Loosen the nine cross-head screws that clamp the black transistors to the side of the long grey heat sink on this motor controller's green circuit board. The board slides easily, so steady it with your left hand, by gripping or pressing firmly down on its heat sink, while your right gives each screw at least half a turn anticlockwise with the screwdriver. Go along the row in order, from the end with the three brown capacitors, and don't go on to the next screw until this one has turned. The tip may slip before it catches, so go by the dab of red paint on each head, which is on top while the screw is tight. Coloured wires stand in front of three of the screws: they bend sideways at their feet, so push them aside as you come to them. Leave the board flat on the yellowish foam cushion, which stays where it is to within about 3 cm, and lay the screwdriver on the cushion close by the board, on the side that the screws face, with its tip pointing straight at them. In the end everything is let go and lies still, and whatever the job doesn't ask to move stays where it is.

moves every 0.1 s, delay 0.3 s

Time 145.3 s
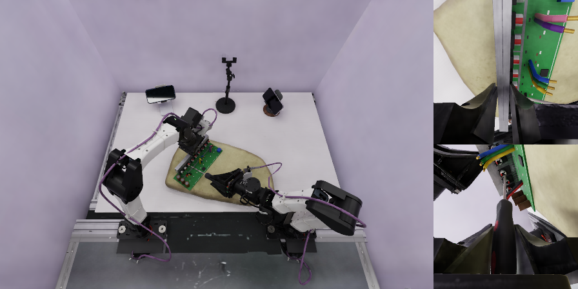C560 R494716332423528557500590456027 L470722370517596522578500437016

R491488507503500505490 L488539459477497510490
R491488507503500505490 L488539459477497510490
R490488507503500505490 L488539459477497510490
R500500500500500500490 L488539459477497510490
L488539459477497510490
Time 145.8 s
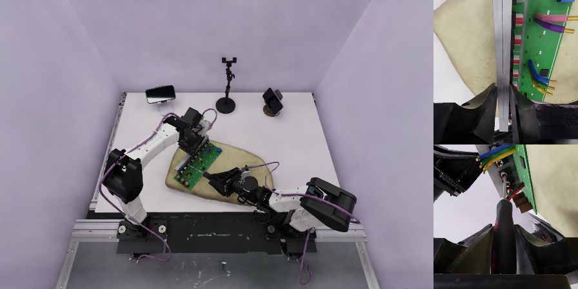C560 R492717333423528557500590456027 L470722370517596522578500437016

L488540458477497510490
L488539458477497510490
R502500498 L488539458477497510490
R504499496501501500490 L488539459477497510490
R504499496 L488539459477497510490
R506497496502501500490 L488539459477497510490
R507496496503501500490 L488539459477497510490
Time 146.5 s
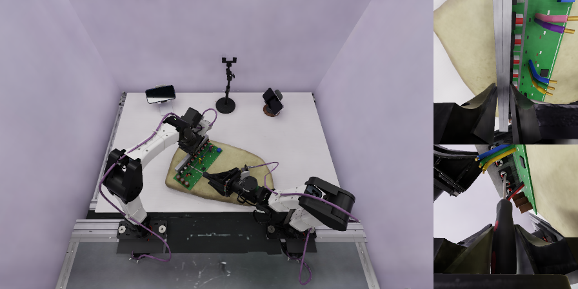C560 R492717333423527557499590456027 L470722370517596522578501437017

R508495496504500500490 L488539459477497510490
R508494495505500500490 L488539458477497510490
R508494495507499498490 L488539458477497510490
R508495495509499497490 L488539458477497510490
R508496495510498495490 L489539459477497510490
